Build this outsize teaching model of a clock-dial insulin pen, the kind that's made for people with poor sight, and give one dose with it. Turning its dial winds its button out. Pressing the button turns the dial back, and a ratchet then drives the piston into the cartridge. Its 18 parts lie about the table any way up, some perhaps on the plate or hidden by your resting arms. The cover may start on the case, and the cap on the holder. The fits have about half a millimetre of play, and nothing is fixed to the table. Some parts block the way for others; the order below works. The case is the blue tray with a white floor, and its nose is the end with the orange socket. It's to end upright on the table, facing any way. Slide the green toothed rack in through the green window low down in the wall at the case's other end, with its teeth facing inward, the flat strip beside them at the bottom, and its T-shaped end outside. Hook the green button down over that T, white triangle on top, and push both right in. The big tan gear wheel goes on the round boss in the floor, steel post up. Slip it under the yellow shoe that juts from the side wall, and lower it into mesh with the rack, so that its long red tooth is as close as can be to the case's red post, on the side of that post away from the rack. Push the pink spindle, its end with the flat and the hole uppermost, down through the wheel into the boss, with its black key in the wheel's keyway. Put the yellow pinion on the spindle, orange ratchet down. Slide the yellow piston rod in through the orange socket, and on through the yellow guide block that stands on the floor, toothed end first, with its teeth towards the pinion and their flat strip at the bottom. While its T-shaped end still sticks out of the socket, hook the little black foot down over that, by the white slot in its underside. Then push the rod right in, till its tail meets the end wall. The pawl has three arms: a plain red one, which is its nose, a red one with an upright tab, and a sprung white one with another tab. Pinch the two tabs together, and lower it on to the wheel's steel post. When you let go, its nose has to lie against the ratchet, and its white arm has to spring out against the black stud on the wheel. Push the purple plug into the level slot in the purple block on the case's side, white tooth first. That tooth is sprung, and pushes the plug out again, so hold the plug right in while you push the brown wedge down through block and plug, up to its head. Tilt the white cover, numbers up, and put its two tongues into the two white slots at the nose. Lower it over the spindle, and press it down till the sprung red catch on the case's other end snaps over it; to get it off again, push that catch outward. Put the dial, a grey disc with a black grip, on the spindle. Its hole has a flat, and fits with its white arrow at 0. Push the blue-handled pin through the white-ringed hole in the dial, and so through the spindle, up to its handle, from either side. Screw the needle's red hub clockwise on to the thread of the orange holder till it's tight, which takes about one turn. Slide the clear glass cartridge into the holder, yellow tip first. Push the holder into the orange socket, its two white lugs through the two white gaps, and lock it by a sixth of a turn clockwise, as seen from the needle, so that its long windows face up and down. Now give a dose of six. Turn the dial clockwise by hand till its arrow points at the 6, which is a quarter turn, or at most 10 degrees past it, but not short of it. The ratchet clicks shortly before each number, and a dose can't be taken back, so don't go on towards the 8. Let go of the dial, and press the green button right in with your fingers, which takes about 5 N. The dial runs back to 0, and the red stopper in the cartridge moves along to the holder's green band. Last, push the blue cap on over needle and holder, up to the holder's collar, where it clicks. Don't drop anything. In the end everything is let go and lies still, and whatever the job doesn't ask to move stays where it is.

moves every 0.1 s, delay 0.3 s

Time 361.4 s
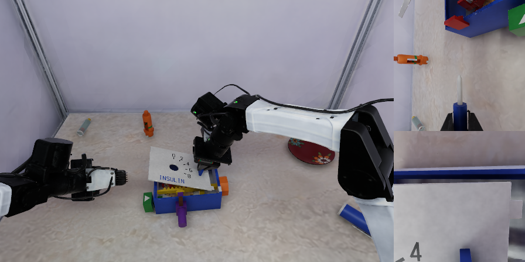C540 R502639375464592516593535507007 L438637367541562567506571430012

R502500500
R502499500
R503502501
R503505502499501498500
R504507502
R503509501
R502509501
R502506501
R501505501
R500503502
R500502503
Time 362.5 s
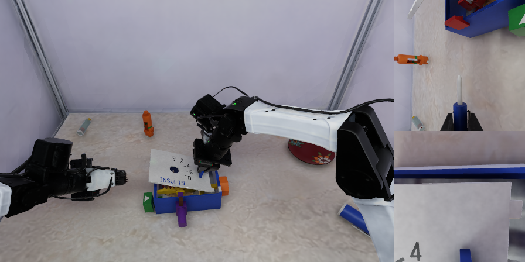C540 R502641374465593515594534506007 L438637367541562567506571430012

R500502503
R500502503
R500502502
R500501502
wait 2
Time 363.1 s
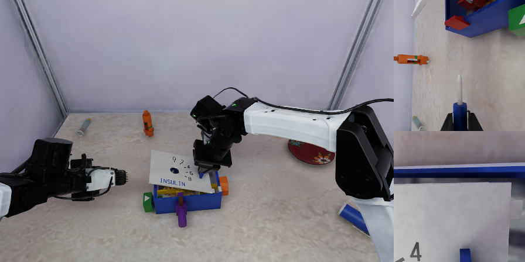C540 R502641374465593515594534506007 L438637367541562567506571430012

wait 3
R502499502499500500490
R504499504
R505499505
R506498506
R507498507
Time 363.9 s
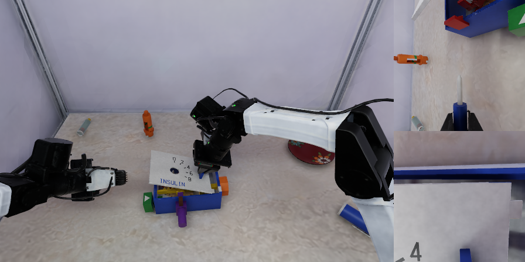C540 R502642375465593515594534506007 L438637367541562566506571430012

R508498508
R507498508
R505497507
R504499507
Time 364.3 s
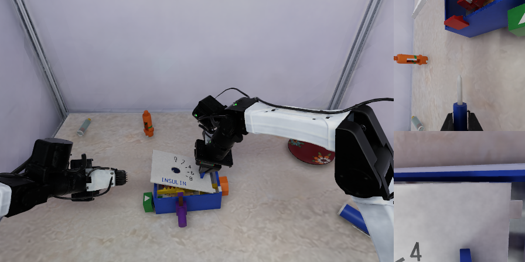C540 R503642375465593513594535505007 L438637367541562566506571430012

R503501507503500499494
R503502507504500498494
R503503507506500498494
R503504506507500497494
R502504506508500497494
R501501506510499496494
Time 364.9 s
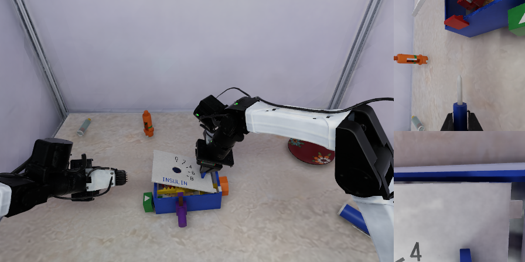C540 R504642375465593512594535505007 L438637367541562566506571430012

R502502507511500496494
R504503507510500493494
R505504507509500492494
R507504507508500490494
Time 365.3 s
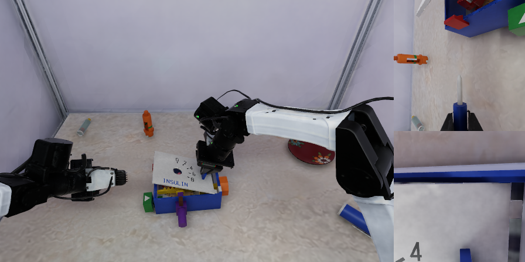C540 R504643375465593514594534505007 L438637367541562566506571430012

R508505506507500489494
R510505506507500488494
R512506506506500488494
R513506506505500488494
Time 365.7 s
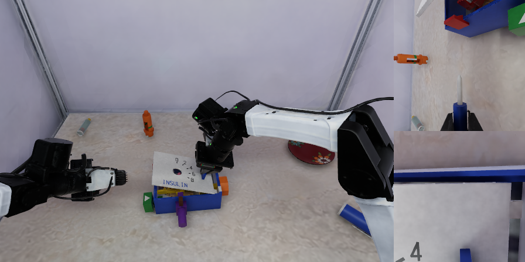C540 R504643375467593517595532506007 L438637367541562566506571430012

R515506505504499487494
R513506503503499488494
R512506502502499490494
R510504500502499492494
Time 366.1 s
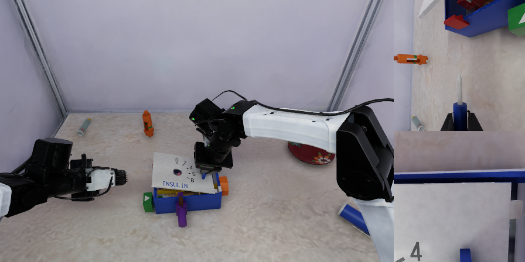C540 R504643375471594520596528507007 L438637367541562566506571430012

R509503500501499493494
R509503500501500494494
R508503500501500494494
R507503500500500495494
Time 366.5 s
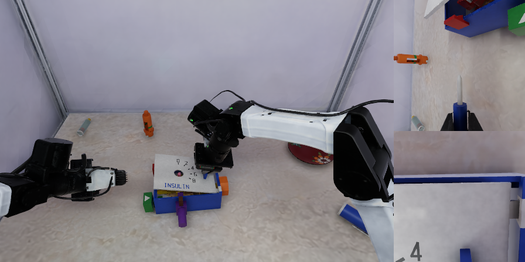C540 R505643376475594522597524508007 L438637367541562566506571430012

R505502499500500496494
R504502499
R504501499
R503501500
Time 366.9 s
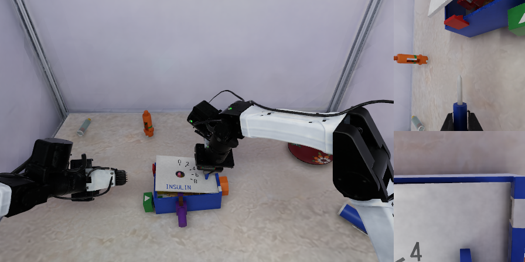C540 R506644376478595523598520509007 L438637367541562566506571430012

R503501500
R502501501
R502501500
R502501501
R502501500
R502501501
R502501500
R502501501
R502501500
R502501500
R503501501500500497494
R503502501501500495494
R503503501501500493494
R503503501501500492494
R503503500501501492494
R502503500501501492494
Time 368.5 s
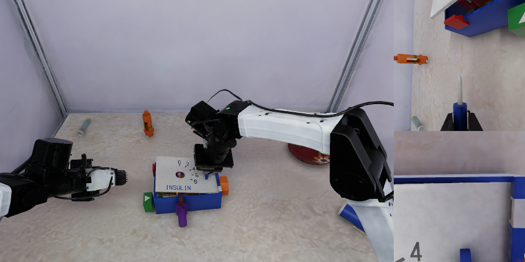C540 R506644376481595523598518509007 L438637367541562566506571430012

R501502500501501493494
R501502500500501493494
R500502500500501494494
R500502500501501494494
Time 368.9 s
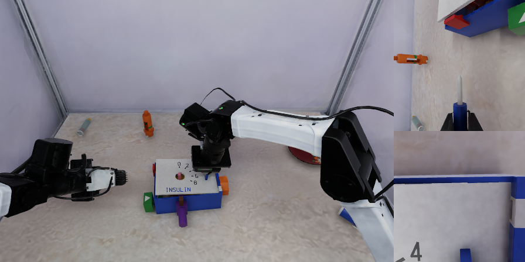C540 R506645376488596524599510510007 L438637367541562566506571430012

R500503499501501494494
R499503499501501494494
R499503499501501494494
R499503499501501494494
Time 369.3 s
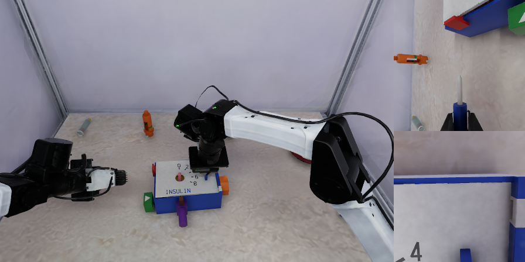C540 R506645376494597524599504510007 L438637367541562566506571430012

R498503499501501496494
R498503499501500497494
R499503499
R499503500
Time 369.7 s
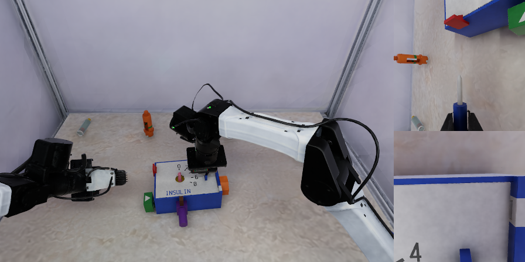C540 R506645376499597524600498510007 L438637367541562566506571430012

R499503499
R499503499
R499503500
R500503500
R500503500
R500503500
R500503500
R500502500
R500503500
R500503500
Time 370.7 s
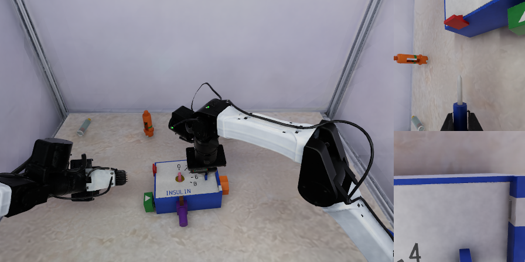C540 R506645376500597525599497510007 L438637367541562566506571430012

R500503500
R500502500
R501502501
R502501502
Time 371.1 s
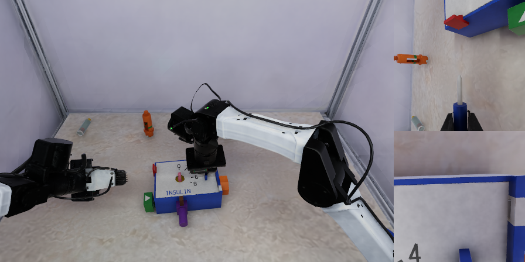C540 R506645376501597526599496509007 L438637367541562566506571430012

R502500502500500500520
R502501501500500500520
R502500501500500500517
R495501498496500504500
R494501496495500506500
R494501496495500506500
R494501496495500506500
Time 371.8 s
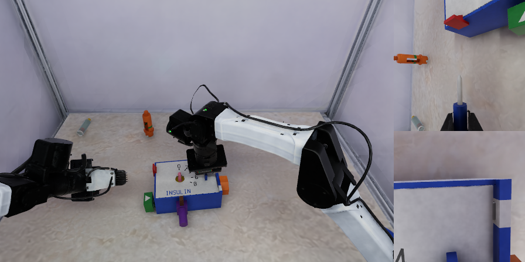C540 R508645377507595530599489509026 L438637367541562566506571430012

R494501496495500506500
R494501496495500506500
R494489496496499506500
R494477496496499507500
R494464496497498507500
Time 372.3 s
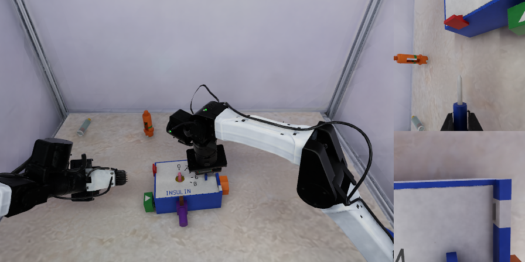C540 R508645377507595530599490509026 L438637367541562566506571430012

R492451497499497508500
R499451507502491509506
R508459517504486510507
R514469520504484509505
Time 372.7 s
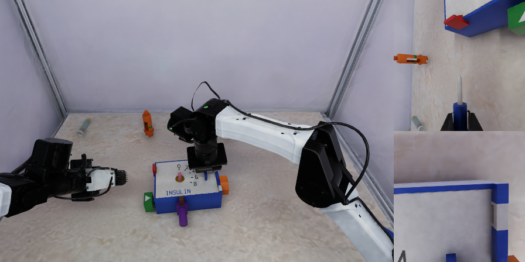C540 R508643378506596529599492508026 L438637367541562566506571430012

R513462530508482513507
R509460537511480514506
R500458533512480516500
R496453535514478517500
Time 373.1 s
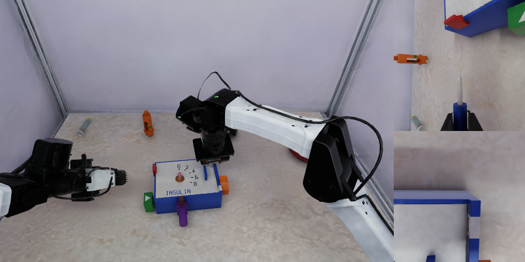C540 R513640383503596529599492515033 L438637367541562566506571430012

R496451536515476518500
R495452533515477517500
R498453536515477517500
R498453538516476518500
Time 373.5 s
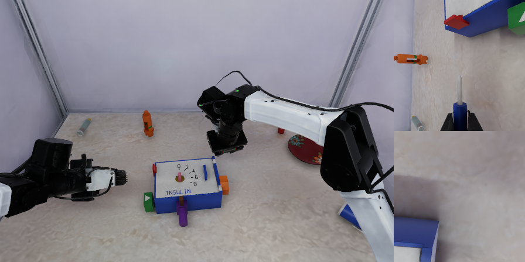C540 R521640394496594534596495527038 L438637367541562566506571430012

R494453532516477517500
R496455534517476517500
R496455536518475517500
R493454533518476517500
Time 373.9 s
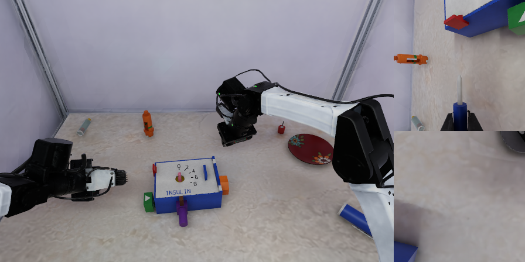C540 R527640405484591538592499540038 L438637367541562566506571430012

R495459535518476516500
R495467535518475515500
R493474532517475514500
R493488532516475514500
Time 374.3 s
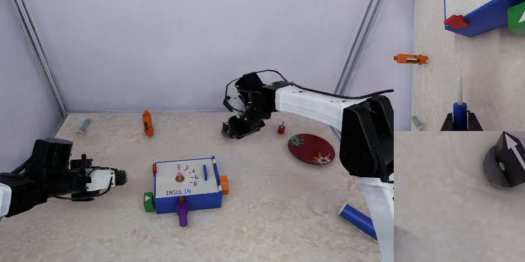C540 R533640415472587542585502552038 L438637367541562566506571430012

R494499531515476513500
R492502529514476513500
R489493522513480511500
R486486519513481511500
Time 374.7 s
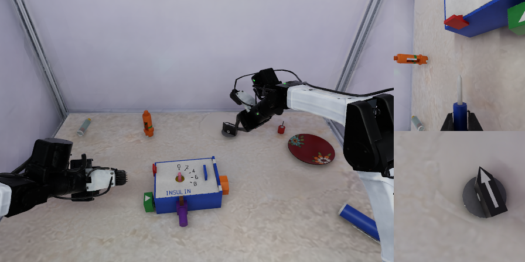C540 R538640425460580545577502564038 L438637367541562566506571430012

R483477519514483511500
R483471521515483512500
R484469521515485512500
R486467520514487511500
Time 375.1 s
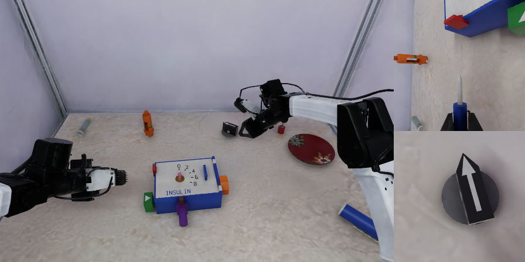C540 R543652431453578542570504572038 L438637367541562566506571430012

R486465517514488510500
R484464516514488510500
R483464515513488510500
R484465516513489510500
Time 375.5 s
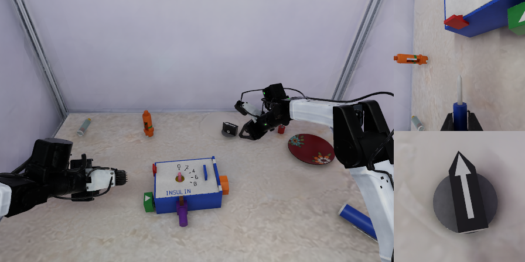C540 R543656434448575541565503576038 L438637367541562566506571430012

R485465516512489510500
R485464513511490509500
R483461511511491509500
R482460508511491508500
